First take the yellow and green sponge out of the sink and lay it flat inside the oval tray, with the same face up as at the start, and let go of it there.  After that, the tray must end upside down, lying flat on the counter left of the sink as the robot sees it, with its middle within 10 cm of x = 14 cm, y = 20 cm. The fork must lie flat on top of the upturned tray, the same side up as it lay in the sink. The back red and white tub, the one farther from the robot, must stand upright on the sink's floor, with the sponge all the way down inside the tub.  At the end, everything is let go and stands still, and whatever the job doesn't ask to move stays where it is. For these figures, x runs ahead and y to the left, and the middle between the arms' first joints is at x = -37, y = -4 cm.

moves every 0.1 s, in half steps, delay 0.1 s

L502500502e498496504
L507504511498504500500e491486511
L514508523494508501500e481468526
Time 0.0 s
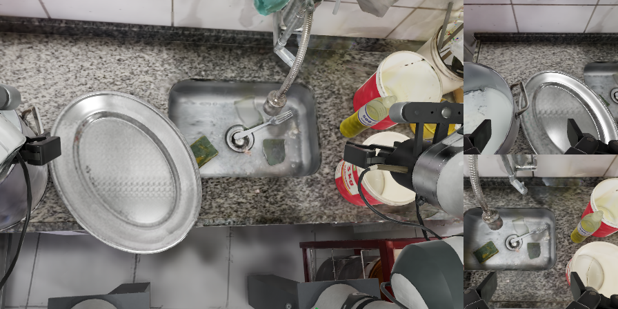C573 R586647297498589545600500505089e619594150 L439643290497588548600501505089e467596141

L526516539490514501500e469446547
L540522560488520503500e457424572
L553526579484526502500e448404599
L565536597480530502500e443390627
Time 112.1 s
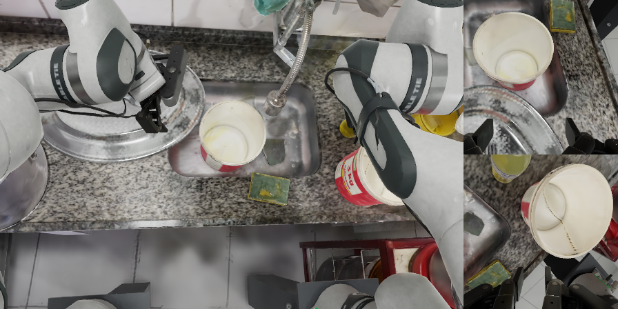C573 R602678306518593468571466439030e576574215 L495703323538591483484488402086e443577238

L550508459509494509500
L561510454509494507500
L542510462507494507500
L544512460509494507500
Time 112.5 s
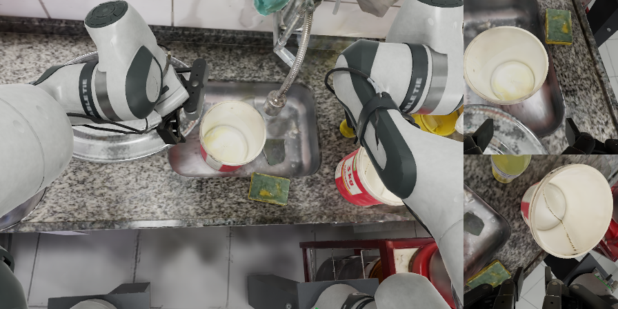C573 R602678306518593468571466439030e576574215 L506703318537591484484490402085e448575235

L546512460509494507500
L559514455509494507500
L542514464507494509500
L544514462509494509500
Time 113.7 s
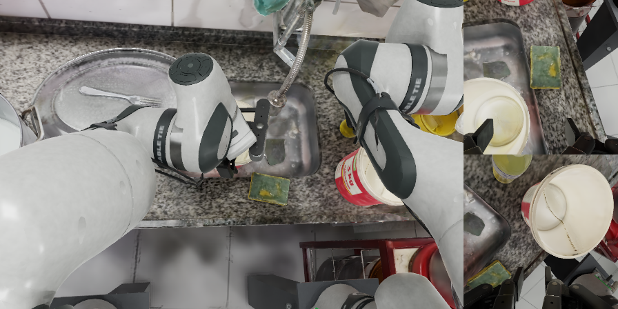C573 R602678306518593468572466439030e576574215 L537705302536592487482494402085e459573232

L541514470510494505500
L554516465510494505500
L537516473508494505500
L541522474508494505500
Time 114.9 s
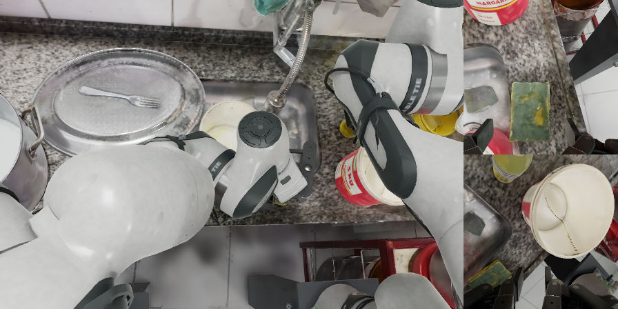C573 R601678306517593468572466439030e576574215 L560716289532594493483498401085e468578241

L514550503
L514540505
L514530505
L512524505
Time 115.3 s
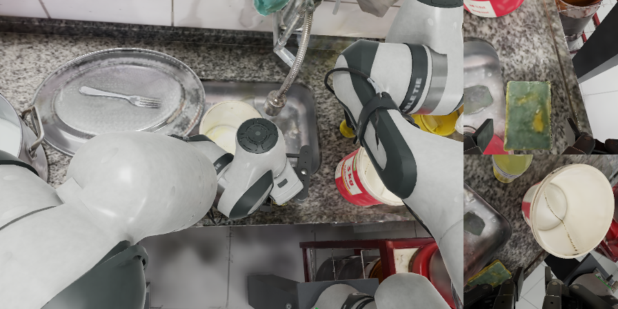C573 R601678306517593468572466439030e576574215 L561723288533594492483498401085e470582247

L509522507
L508522505
L508522505
L508522505
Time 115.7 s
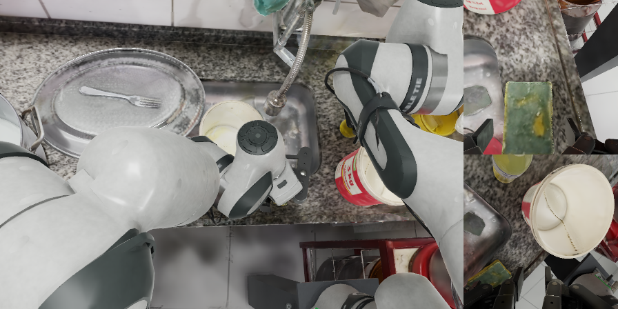C573 R602678306517593468572466439030e576574215 L562726288533594492483498401085e471584249

L508516505
L508510505
L505504507
L505502507
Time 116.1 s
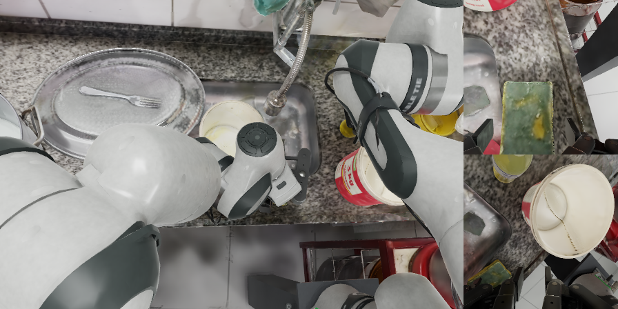C573 R601678306517593468572466439030e576574215 L562728288533594492484498401085e472585250

L502502504
hold
hold
hold
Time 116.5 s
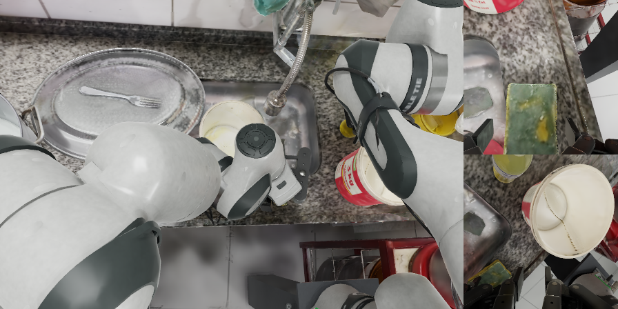C573 R601678306517593468572466439030e576574215 L563728289534594494485499401085e472586251

L496500498
L496500498
L496500498
L496500498
L496500498
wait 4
L500504500
L500510500
L502524500
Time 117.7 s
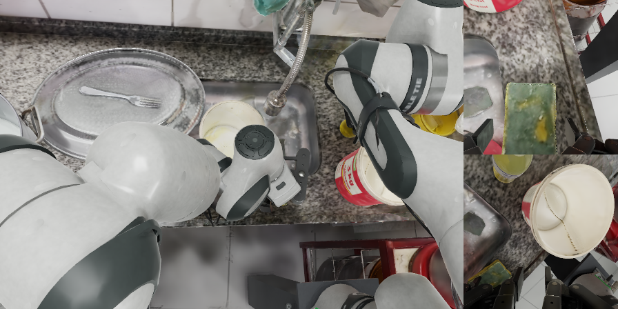C573 R601678306517593468572466439030e576574215 L563729289534594494485499401085e472586251

L504534498500502500500
L506534497
L510536497
L512534499
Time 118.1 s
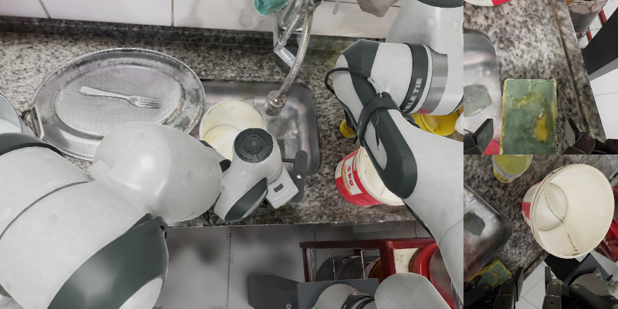C573 R601678306517593468572466439030e576574215 L562732289533594495484500401085e474587252

L512530501
L514528503
L516524506
L518524506
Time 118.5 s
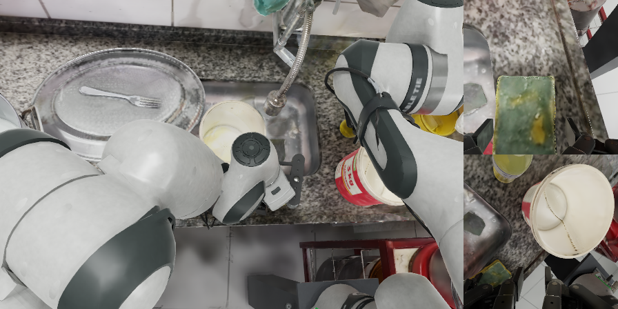C573 R601678306517593468572466439030e576574215 L562736288533594495484500401085e475589254

L517524508
L517518508
L517514508
L515510508
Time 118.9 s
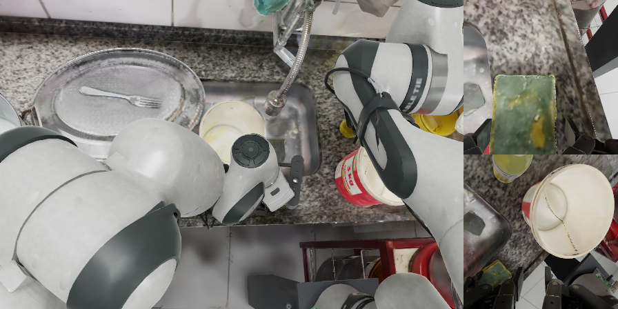C573 R601678306517593468572466439030e576574215 L562738288533594495484500401085e476590255

L515508508
L513506507
L513506507
L512506505
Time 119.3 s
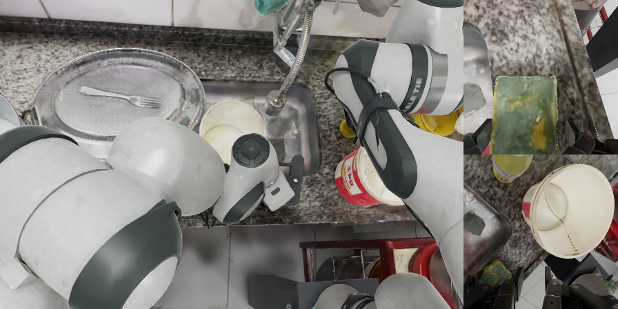C573 R601678306517593468572466439030e576574215 L563738288533594495484500401085e477591256

L508506503
L504504500
hold
hold
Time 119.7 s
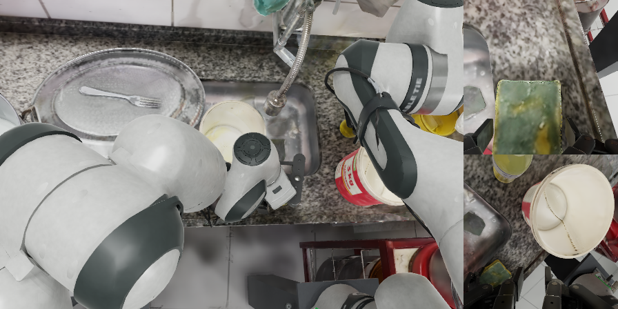C573 R601678306517593468572466439030e576574215 L564739289534594494484499401085e477592257

hold
hold
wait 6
L496498500500500502460
L496498500500500502460
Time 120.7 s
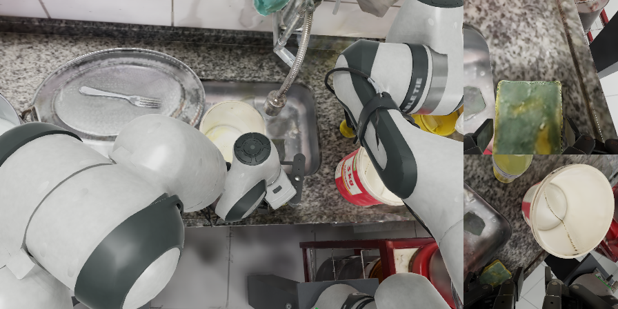C573 R601678306517593468572466439030e576574215 L564740289534594494484499401084e477593257

L496498500500500502460
L496498500500500502460
L496498498500500502460
L498500498500500502460
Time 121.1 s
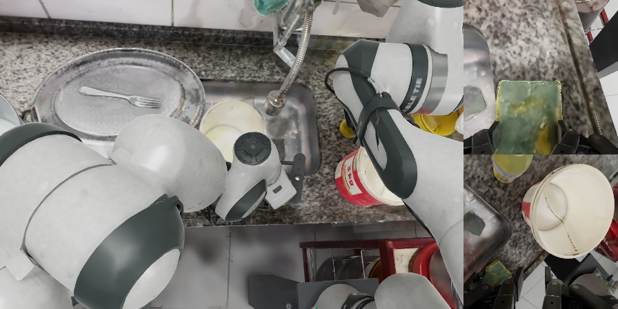C573 R601678306517593468572466439030e576574215 L564739289534594494484499401065e477592257

L498500498500500502460
hold
hold
L498484500502498498490
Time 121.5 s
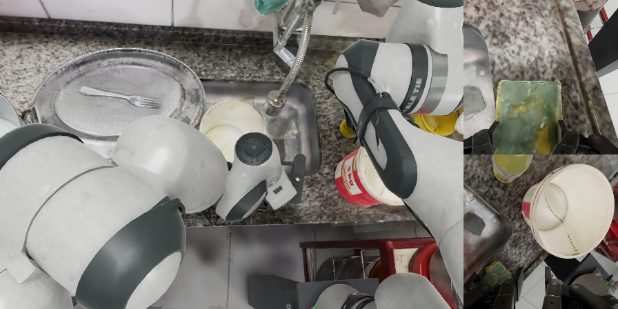C573 R601678306517593468572466439030e576574215 L564739289533594494484499401065e477592257

L498470500503498494490
L496438500507498491490
L492408495507498489490
L477392508507496487490
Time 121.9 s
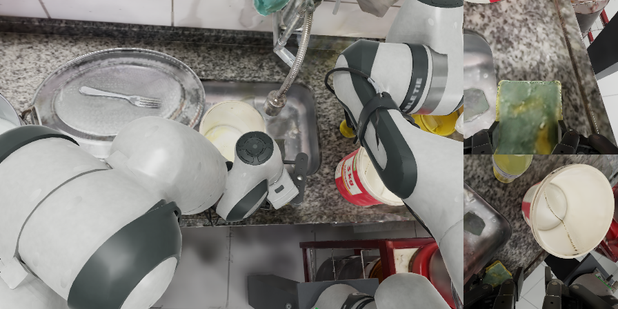C573 R601678306517593468572466439030e576574215 L565735289535594495484501401065e475590255

L460388518509498487490
L440414538507500487490
L427442553507502489490
L437468548505504488490
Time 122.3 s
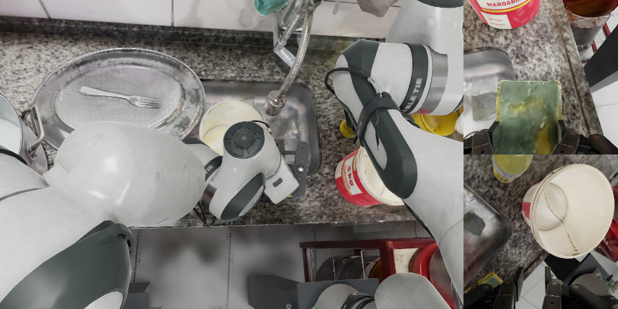C573 R601678306517593468572466439030e576574215 L561720293541591499487505401065e465583250

L445486553503504486490
L452492556502504484490
L460496558500504482490
L464500565498504480490
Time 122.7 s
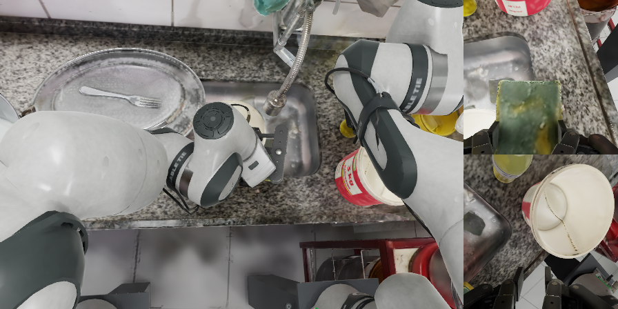C573 R601678306517593468572466439030e576574215 L550718302543590501487507401065e455582249

L465502573498504478490
L472500578496504478490
L476504584496504478490
L475506588496504480490
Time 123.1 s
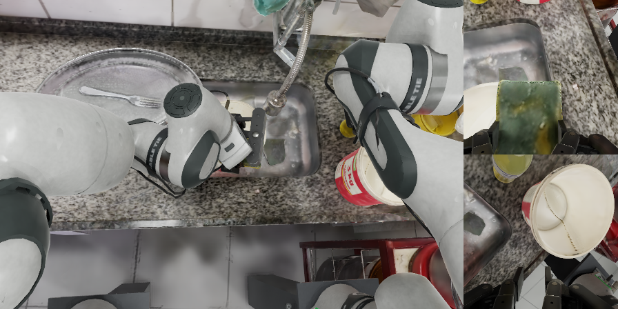C573 R601678306517593468572466439030e576574215 L541720310546589500488506401065e447586253

L480508582496504480490
L484526579497504486490
L487540575497504492490
L502564559498502502490
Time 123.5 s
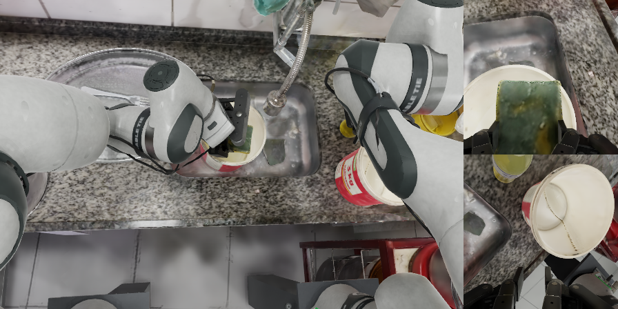C573 R601678306517593468572466439030e576574215 L534723320549587497488503401065e441591258

L518582544499502512490
L527566529499502510490
L534568519498500518490
L532570517500500524490
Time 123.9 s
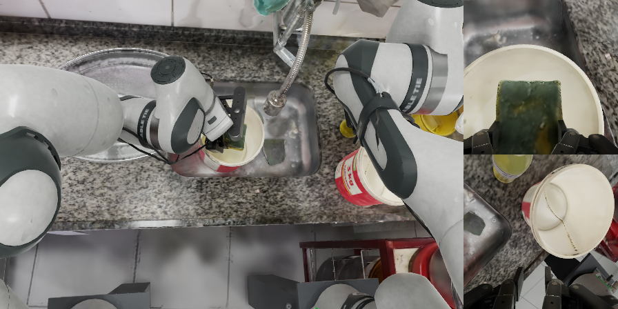C573 R601678306517593468572466439030e576574215 L533733324543590494487500401065e447596264

L526574519501500530490
L528574519503500532490
L526570519503502528490
L522570518504504524490
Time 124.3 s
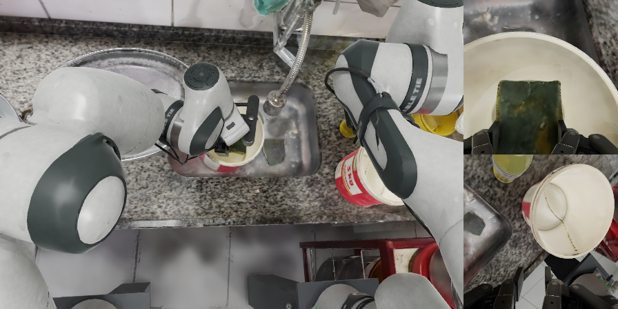C573 R601678306517593468572466439030e576574215 L536743324528596494487498401065e462599266

L518578518504506518490
L514582517503506514490
L513576513501504508490
L511572511500504502490
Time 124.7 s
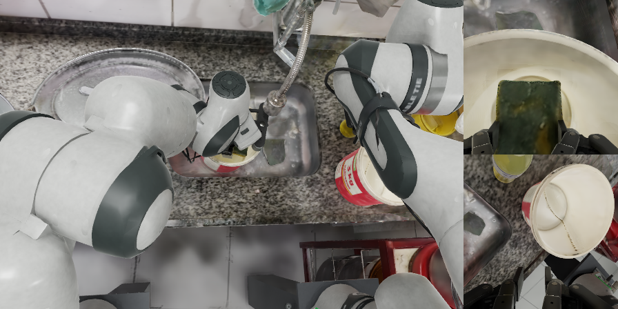C573 R601678306517593468572466439030e576574215 L538750325516599496484499401065e473602267

L509564509500504498490
L509558509502504496490
L509552509503504494490
L513548509505504494490
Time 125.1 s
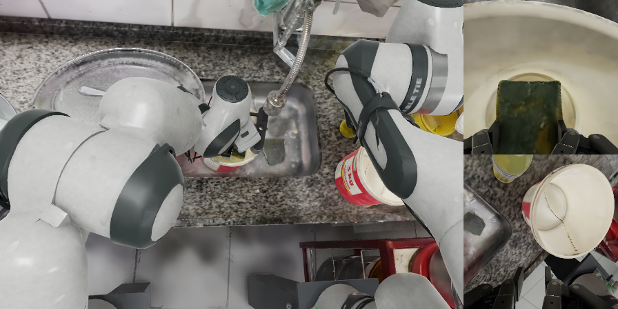C573 R601678306517593468572466439030e576574215 L538756325514599496483498402065e475606269

L515546508505506492490
L515546508505506490490
L514546505505506490490
L513542507505504490490
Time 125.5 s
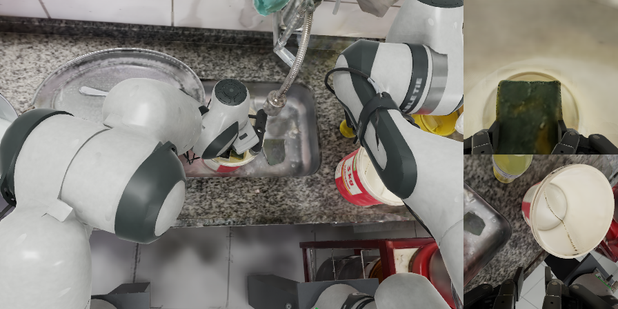C573 R602678306517593468572466439030e576574215 L538760325514599496481499402065e476608270

L511536507503504490490
L513530507503504492490
L513524507503506492490
L513522507503506492490
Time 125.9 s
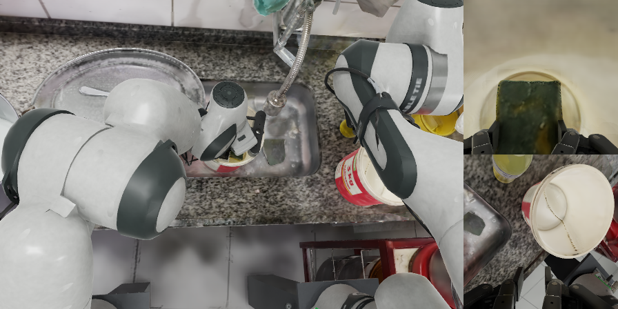C573 R602678306517593468572466439030e576574215 L537762325515599497482499402065e476610271

L513522507503506492490
L512522505503504492490
L508518503501502494490
L504510502
